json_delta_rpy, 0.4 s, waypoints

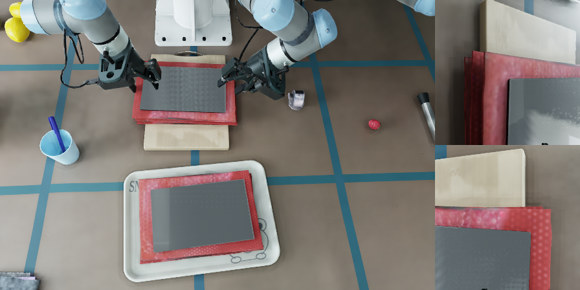R 325 -142 56, 1 26 -97, -5 -97 -26, 66. L 337 96 65, -4 -63 -77, -4 -77 63, 61. Camera 850 2 799, -41 7 -91, 6 100 5

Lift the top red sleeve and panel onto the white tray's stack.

{"right": {"position": {"x": 2.1, "y": 1.9, "z": 10.0}, "rotation": {"roll": 0.4, "pitch": -0.1, "yaw": 0.1}}, "left": {"position": {"x": 3.9, "y": -2.2, "z": 10.0}, "rotation": {"roll": -0.7, "pitch": -0.3, "yaw": -0.1}, "grip": 0.68}}
